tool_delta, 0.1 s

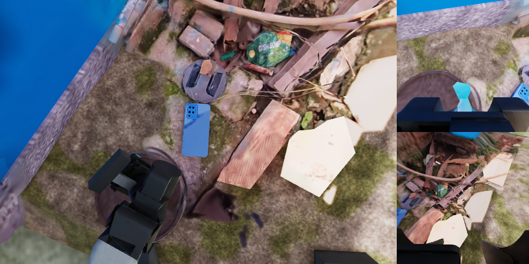R 340 423 -85, 0 69 72, 100 1 -1, 73. L -195 604 -113, -48 79 39, 68 6 73, 27. Camera 760, -9 100 -1, 100 9 0

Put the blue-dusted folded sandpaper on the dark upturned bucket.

R500500500500500500500 L488480532503501489473
